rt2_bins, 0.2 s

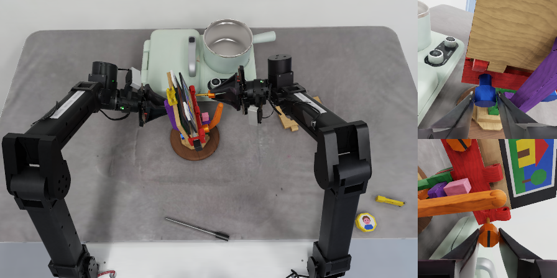R 456 -37 158, 2 98 -18, 24 17 96, 22. L 426 93 141, 6 -94 -35, -94 -17 29, 24. Camera -12 -12 873, 42 -1 -91, -1 -100 0

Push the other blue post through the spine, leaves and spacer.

0 128 128 128 128 128 128 222 128 127 128 129 124 128 201
